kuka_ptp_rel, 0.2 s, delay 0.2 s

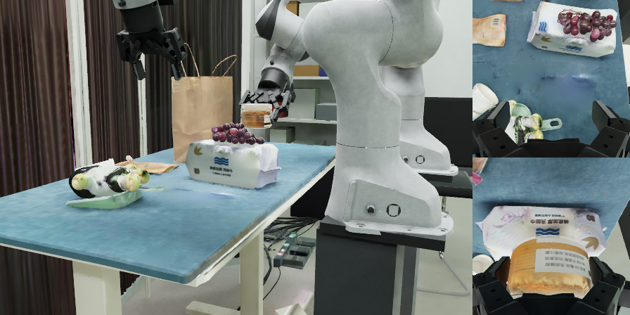R joints 19 -9 -6 -159 74 136 -2, 352 -50 151, 3 71 -71, -100 4 0, 80. L joints 134 30 -120 -141 1 121 51, 426 295 270, 2 -43 -90, -100 -5 0, 85. Camera -151 1079 279, 44 -88 -19, -89 -45 0

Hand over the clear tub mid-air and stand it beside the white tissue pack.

R: PTP_REL {A1 1.06, A2 -0.41, A3 1.58, A4 1.45, A5 -0.16, A6 0.31, A7 2.89}
R: GRIP(40.8)
L: PTP_REL {A1 0.58, A2 2.55, A3 -1.39, A4 -2.02, A5 -1.92, A6 0.20, A7 -1.04}
L: GRIP(84.9)
